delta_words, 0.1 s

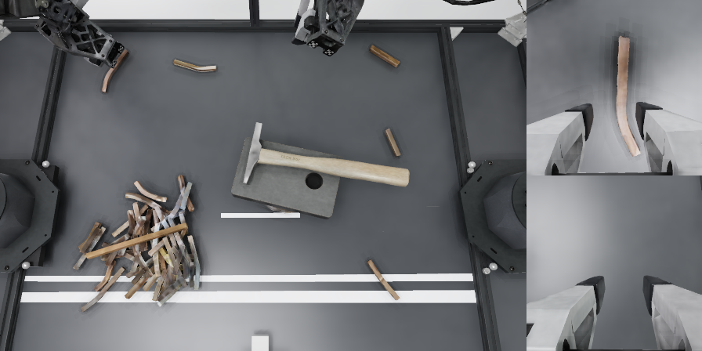R 54 544 422, -50 86 7, 14 0 99, 27. L -332 659 453, 9 98 18, 89 0 -45, 31. Camera 704, -1 96 29, 100 1 0

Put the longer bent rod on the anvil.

R right 0 open 1 L right 3 down 28 near 6 tipnear 1 open 1
